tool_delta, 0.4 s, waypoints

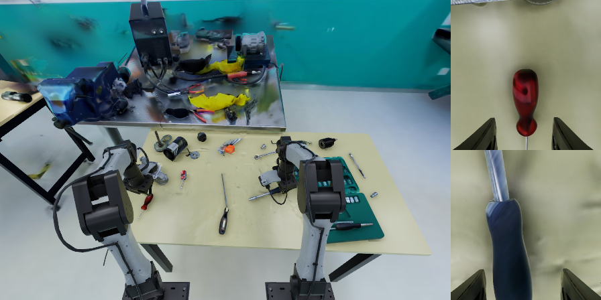R 220 785 502, 2 100 2, -24 -2 97, 56. L -347 743 457, 1 100 3, 97 0 -24, 43. Camera 809, -2 74 68, 100 3 0

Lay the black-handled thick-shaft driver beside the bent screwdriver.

R502497507501503499501 L500500500500500500501
